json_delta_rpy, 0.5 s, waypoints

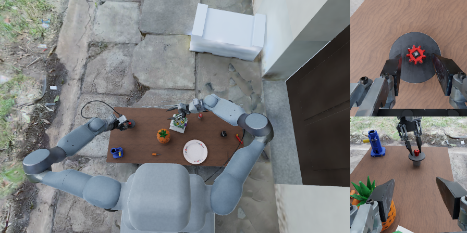R 463 25 358, -14 89 -43, 99 16 0, 54. L 435 306 216, 30 -42 -86, -80 -59 1, 37. Camera 70 -38 1529, 31 1 -95, 3 -100 0

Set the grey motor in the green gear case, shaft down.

{"right": {"position": {"x": 0.1, "y": 0.0, "z": 0.1}}, "left": {"position": {"x": -11.0, "y": 17.7, "z": 39.9}, "rotation": {"roll": -0.1, "pitch": -0.1, "yaw": 0.0}}}
